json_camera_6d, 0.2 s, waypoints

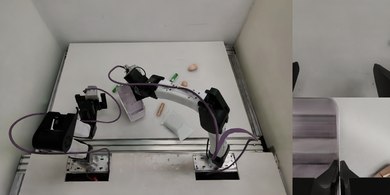R -38 -15 941, -25 -7 96, 88 -42 20, 2. L -284 0 998, -12 -72 68, 99 -5 13, 90. Camera 939, -1 -50 -86
{"right": {"position": [-0.038, -0.015, 0.941], "rotation": [-0.392, -0.904, -0.171, 0.885, -0.422, 0.200], "gripper": 0.002}, "left": {"position": [-0.284, 0.000, 0.998], "rotation": [0.060, -0.690, -0.721, 0.991, -0.046, 0.127], "gripper": 0.090}}

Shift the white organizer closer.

{"right": {"position": [-0.061, -0.002, 0.954], "rotation": [-0.407, -0.886, -0.221, 0.850, -0.456, 0.263], "gripper": 0.000}, "left": {"position": [-0.284, 0.000, 0.998], "rotation": [0.060, -0.690, -0.721, 0.991, -0.046, 0.127], "gripper": 0.090}}
